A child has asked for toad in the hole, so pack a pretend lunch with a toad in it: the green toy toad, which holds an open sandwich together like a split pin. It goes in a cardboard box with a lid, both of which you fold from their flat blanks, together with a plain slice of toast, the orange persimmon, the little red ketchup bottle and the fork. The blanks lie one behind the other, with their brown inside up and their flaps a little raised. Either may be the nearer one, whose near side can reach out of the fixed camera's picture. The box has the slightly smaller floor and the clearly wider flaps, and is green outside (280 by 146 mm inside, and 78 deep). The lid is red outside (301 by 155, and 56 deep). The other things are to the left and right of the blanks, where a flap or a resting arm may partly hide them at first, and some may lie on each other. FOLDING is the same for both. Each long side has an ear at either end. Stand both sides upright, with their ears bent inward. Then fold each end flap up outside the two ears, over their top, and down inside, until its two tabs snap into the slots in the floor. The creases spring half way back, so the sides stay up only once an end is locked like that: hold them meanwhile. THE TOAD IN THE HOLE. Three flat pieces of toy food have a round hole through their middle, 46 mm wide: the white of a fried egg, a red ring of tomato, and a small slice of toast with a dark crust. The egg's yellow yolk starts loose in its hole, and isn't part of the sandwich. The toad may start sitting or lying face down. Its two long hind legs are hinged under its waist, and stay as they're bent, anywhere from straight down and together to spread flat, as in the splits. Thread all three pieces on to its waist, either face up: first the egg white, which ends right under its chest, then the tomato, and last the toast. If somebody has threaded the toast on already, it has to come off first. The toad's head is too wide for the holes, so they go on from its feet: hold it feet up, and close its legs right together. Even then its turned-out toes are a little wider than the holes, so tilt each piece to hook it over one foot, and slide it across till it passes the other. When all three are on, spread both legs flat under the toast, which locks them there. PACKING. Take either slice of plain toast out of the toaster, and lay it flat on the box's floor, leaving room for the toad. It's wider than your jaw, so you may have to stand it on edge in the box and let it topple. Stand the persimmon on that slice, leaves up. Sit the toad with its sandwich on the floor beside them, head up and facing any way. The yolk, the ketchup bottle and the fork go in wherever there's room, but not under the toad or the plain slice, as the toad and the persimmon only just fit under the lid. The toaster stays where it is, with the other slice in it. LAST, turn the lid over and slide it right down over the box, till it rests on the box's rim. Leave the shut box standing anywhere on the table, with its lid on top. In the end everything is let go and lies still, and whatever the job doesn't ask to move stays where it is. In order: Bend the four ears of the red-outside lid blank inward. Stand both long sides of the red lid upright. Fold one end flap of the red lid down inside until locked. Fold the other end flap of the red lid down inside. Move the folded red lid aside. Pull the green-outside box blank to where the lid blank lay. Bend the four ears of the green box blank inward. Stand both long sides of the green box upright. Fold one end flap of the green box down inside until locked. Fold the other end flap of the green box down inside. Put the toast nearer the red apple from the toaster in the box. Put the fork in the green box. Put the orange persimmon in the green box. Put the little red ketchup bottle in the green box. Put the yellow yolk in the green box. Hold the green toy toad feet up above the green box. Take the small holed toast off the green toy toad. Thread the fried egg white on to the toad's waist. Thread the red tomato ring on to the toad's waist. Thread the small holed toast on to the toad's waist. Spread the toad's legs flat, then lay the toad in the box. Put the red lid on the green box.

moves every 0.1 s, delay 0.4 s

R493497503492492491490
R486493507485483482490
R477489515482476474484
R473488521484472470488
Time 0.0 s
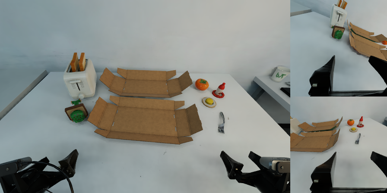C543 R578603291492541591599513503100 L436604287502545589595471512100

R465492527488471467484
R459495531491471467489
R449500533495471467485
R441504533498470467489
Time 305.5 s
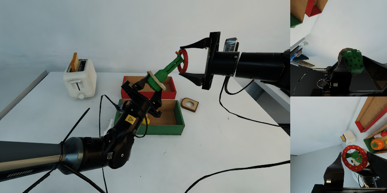C543 R529543335424528559511595470070 L507559328544479588430431519052

R492502500500493481490
R492503500500493480490
R492504499500493480490
R492505499500493480490
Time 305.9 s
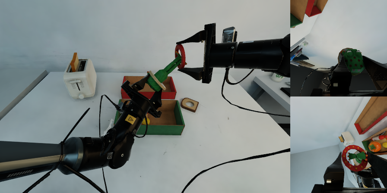C543 R527540337427537558525593473070 L507559328544479588430431519052

R492507498500494481490
R492508498500494481490
R492510497500495484490
R493512497500495486490
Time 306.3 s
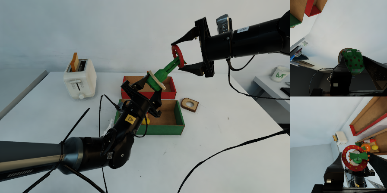C543 R525540337433552553547585477070 L507559328544479588430431518052

R493516496500496490490
R493520495500497493490
R487524494499499496490
R483523494
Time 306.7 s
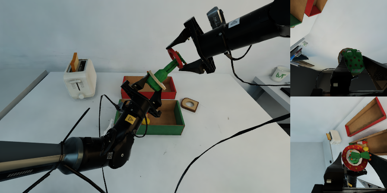C543 R523542336441563550563575481070 L507559328544479588430431518052

R482517495
R484511496
R486508497
R488505497
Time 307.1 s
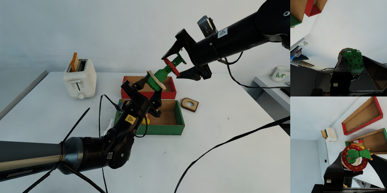C543 R520550333444568547569570481070 L507559328544479588430431518052

R490505497
R491504498
R491503498
R491503498
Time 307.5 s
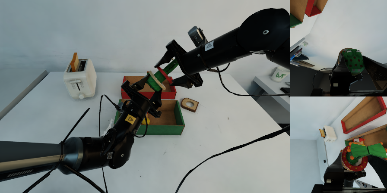C543 R516554332444568548569570481070 L507559328544479588430431519052

R491504498
R493502499
R495501500
R496500501
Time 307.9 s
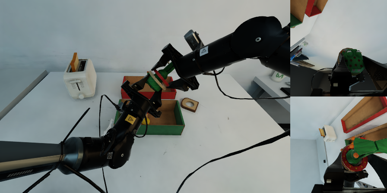C543 R514556331444568548569570481070 L507559328544479588430431519052

R497500500
R497500500
R497500500
R497500500
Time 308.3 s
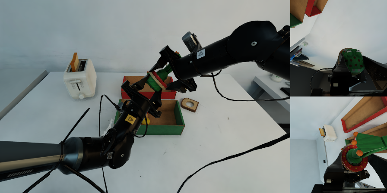C543 R513556331444568548569570481070 L507559328544479588430431519052

R497500500
R497500500
R497500499
R498500499
R498500499
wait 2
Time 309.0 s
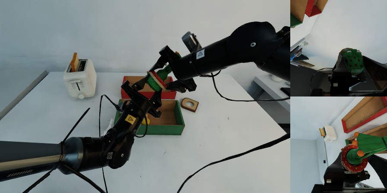C543 R513556331444567549569570482070 L507559328544479588430431519052

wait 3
R499500499500499501531
R499500499500499501531
R499501499500499500521
hold
hold
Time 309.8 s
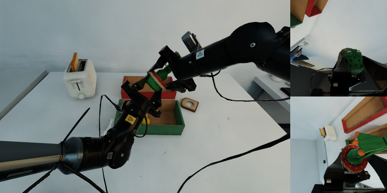C543 R512556331444567549568571482079 L507559328544480588430431519052

R502500502
R503500502
R517485495500502504500
R530470488499503509500
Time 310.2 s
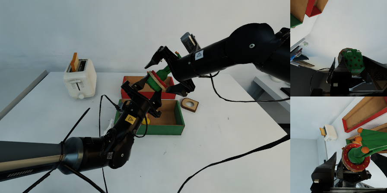C543 R512556330443567548568571482099 L507559328544480588430431519052

R542460484498506520500
R547458482497509529500
R551462488497509533500
R553463493497509534500
R541483511507500513500
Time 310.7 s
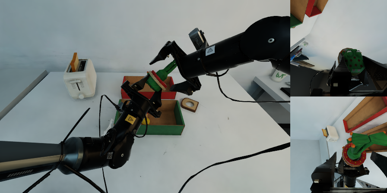C543 R519549328439561551560578480099 L507559328544480588430431519052

R526503525516492492500
R519522536523487475500
R519532542524485470500
R522537544524483468500
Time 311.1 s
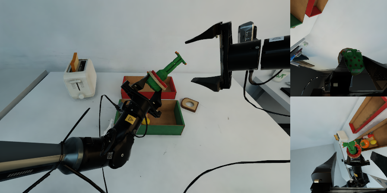C543 R537537328428538558530592476099 L507559328544480588430431519052

R523541544524482468500
R525546543523480468500
R528551542522478468500
R530557540520476469500
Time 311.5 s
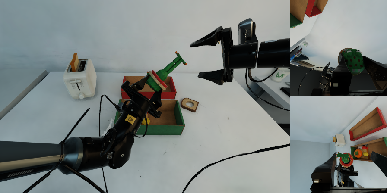C543 R542546340432544558556583502099 L507559328544480588430431519052

R532562537519475469500
R533568532518474471500
R533571528517473473500
R533573522515472476500
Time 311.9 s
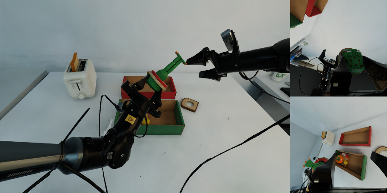C543 R551565356437555555577551538099 L507559328544480588430431519052

R532574518514471478500
R531575511513471480500
R530576506512471482500
R521550501508480489500
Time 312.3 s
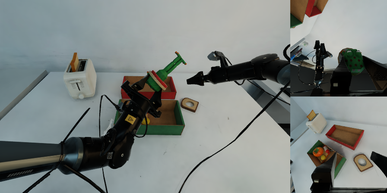C543 R560590365440564548573519566099 L507559328544480588430431519052

R512524499504488495500
R505503499502495500500
R502496499501497501500
R502497498
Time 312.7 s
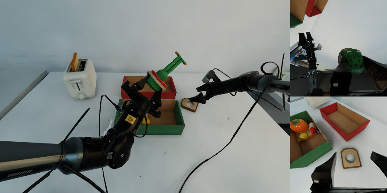C543 R568613367441570539554498584099 L507559328544480588430431519052

R502498498
R502498498
R502498498
R502498498
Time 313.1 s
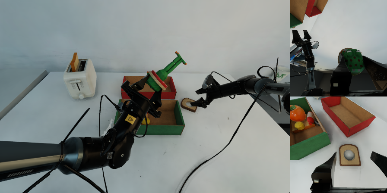C543 R568613368441571539553497585099 L507559328544480588430431519052

R502498498
R502499497
R502499498
R502500498
R502500498
R494511503
R488519506
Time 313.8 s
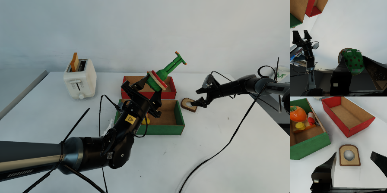C543 R568612368440570539552497585099 L507559328544480588430431519052

R487520508
R490518507
R496516505
R499515504
R500516502
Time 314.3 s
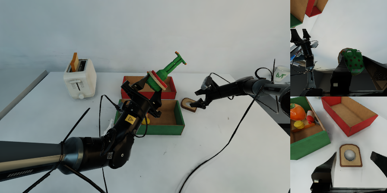C543 R566617368440571538552498586099 L507559328544480588430431519052

R499515501
R499513500
R499512500
R500511499
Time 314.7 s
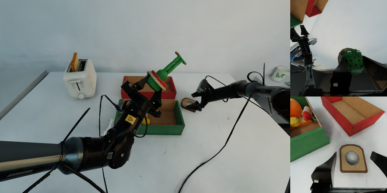C543 R565622369440570538551497586099 L507559328544480588430431519052

R500510499
R499509499
R499509499
R500507499
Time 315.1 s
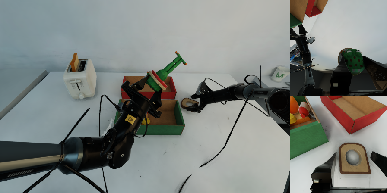C543 R565625370440570538551497586099 L507559328544480588430431519052

R500505499
R500503499
R499503499
R499503499
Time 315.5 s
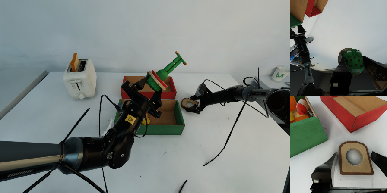C543 R565627370440570538551497586099 L507559328544480588430431519052

R499503499
R500502499
R500502499
R500502499
R500502499
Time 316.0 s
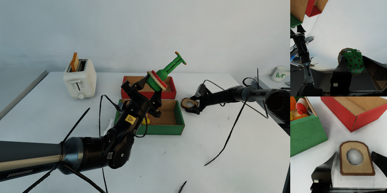C543 R565627370440570538551497586099 L507559328544480588430431519052

R499502499
R499502499
R499502500
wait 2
R500502500499500500492
R500502500499500500492
R501502500499500500485
R501501500500500500485
R501501500500500500485
R500501500500500500485
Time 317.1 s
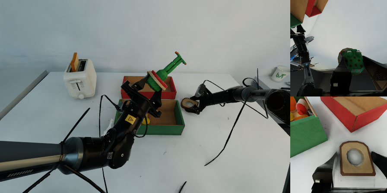C543 R565628369440570538552498585093 L507559328544480588430431519052

R500502500500500500492
R500501500500500500492
R500489500500500500492
R500476499
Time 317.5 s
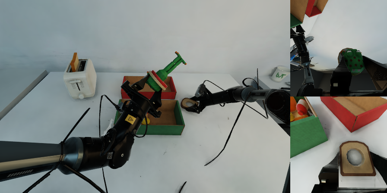C543 R565628369439570538552498585082 L507559328544480588430431519052

R500458499
R499442499
R498453500
R498471499
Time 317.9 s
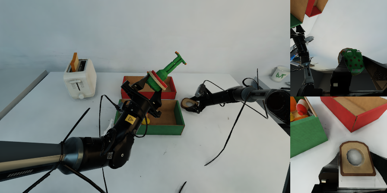C543 R565627369440570538552498585082 L507559328544480588430431519052

R499487498
R499493497
R499493498
R499492498
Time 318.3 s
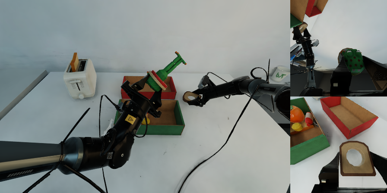C543 R565614370440570539553498585082 L507559328544480588430431519052

R499492498
R499492498
R499492498
R499492498
R499493499
R500495500
R500497501
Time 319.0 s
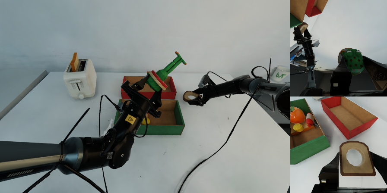C543 R565614370440570538552498585082 L507559328544480588430431519052

R501498501
R501498501
R501498501
R501498501
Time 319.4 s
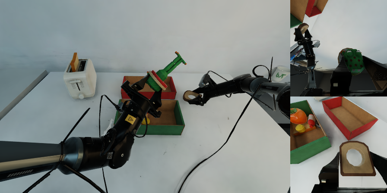C543 R564612369439570538551498586082 L507559328544480588430431519052

R501498501
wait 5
R493472497497509505490
R485444493493518511490
R478425486490524517490
R473421480488526521490
R470425473486526525490
R469428469484526528490
R470431463482526530490
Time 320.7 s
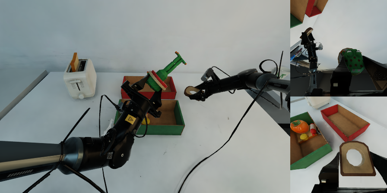C543 R562594367440565546567509574082 L507559328544480588430431519052

R470434459481525532490
R472440456479524534490
R473445454478522535490
R475453452476520535490
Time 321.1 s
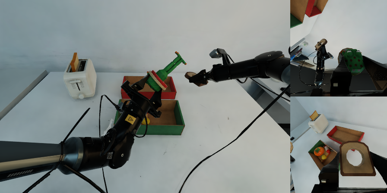C543 R554571359437557553577536553082 L507559328544480588430431519052

R477459452476519535490
R480466452475517535490
R482470453474516535490
R485475455473514535490
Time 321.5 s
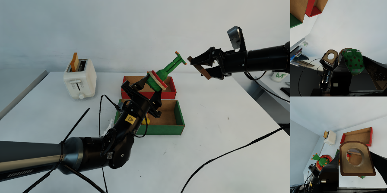C543 R546550343432546558567572521082 L507559328544480588430431519052

R486478456472513535490
R491488473480509524490
R495495490489506514490
R499501502496503505490
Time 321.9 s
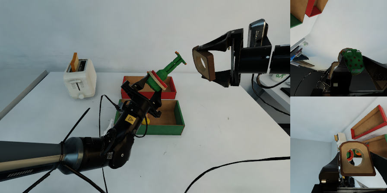C543 R540539325427536558536592488082 L507559328544480588430431519052

R500502505499502502490
R500502505
R500502505
R500502505
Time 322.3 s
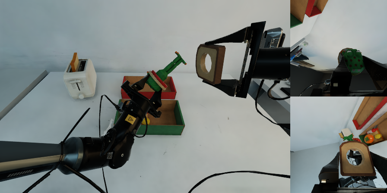C543 R538536317425531558517594470082 L507559328544480588430431519052

R500502505
R500502505
R500501504
R500501503
R500501502
R500502502
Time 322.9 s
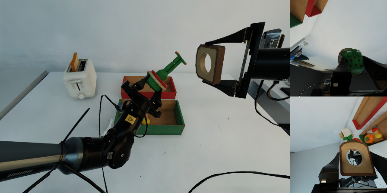C543 R538536318425531558516594470082 L507559328544480588430431519052

R500502502
R500502502
R500502502
R500502502
R500501502
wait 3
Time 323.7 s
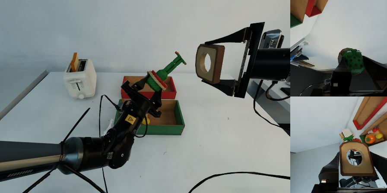C543 R538536318425530559515594470082 L507559328544480588430431519052

R498506515499500501490
R495511529
R496508525
R496508529501501501490
R495506531501501501490
R496503525
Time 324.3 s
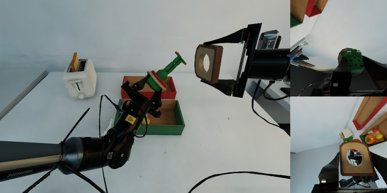C543 R538538321425531558515594469082 L507559328544480588430431519052

R495504522
R494503519
R493502514
R494501509
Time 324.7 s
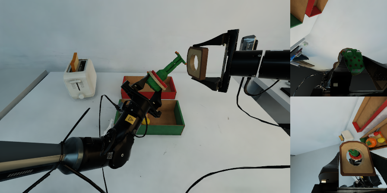C543 R536543332425531558514594467082 L507559328544479588430431519052

R489498503
R485497500
R485496499
R487495499
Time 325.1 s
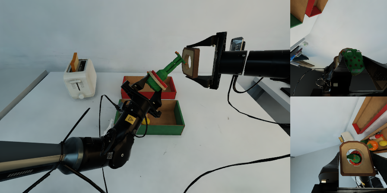C543 R534545337425531559513594467082 L507559328544479588430431519052

R490493501501500499490
R491491502501499497490
R493491502501498492490
R494492501501497488490
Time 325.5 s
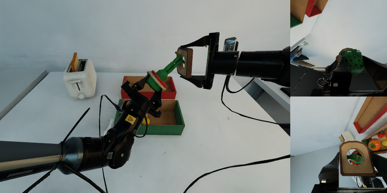C543 R529545336425530558513594468082 L507559328544479588430431519052

R495494500501496485490
R495497498501494483490
R495499497501493481490
R496500497501493480490
